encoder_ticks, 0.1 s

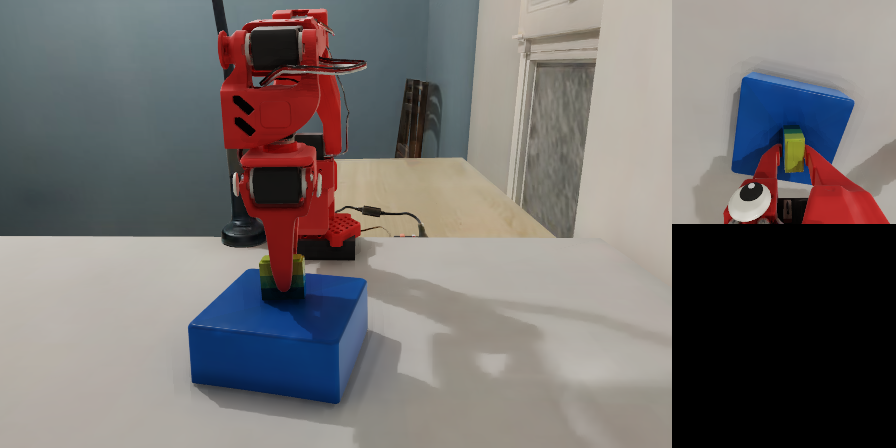R joints -1 14 -6 83 3, 228 0 70, -1 1 -100, -100 -1 1, 15. Camera 574 54 215, -95 -5 -30, -5 100 -1
2035,2206,1984,2989,2080,15

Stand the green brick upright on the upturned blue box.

2037,2206,1983,2989,2080,30
